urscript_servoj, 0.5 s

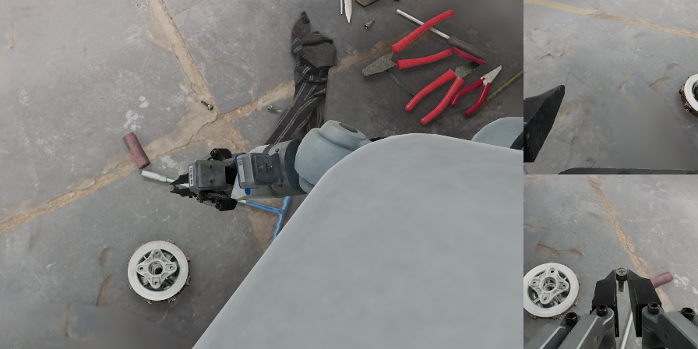R joints -92 77 29 116 -23 -19 -37, 378 -128 229, 66 41 -63, 66 -71 24, 10. L joints 115 -74 -29 -123 -10 14 -1, 295 202 237, 80 -14 -58, -16 -99 1, 101. Camera 88 28 1203, 19 -25 -95, -80 -61 0
servoj([-1.6074, 1.3498, 0.5088, 2.0235, -0.4097, -0.3398, -0.6428]) # right
rq_move(230) # right
servoj([2.0120, -1.2881, -0.5065, -2.1526, -0.1728, 0.2525, -0.0121]) # left
rq_move(0) # left

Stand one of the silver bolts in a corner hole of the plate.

servoj([-1.5381, 1.3431, 0.3581, 1.8409, -0.2876, -0.2032, -0.5299]) # right
rq_move(255) # right
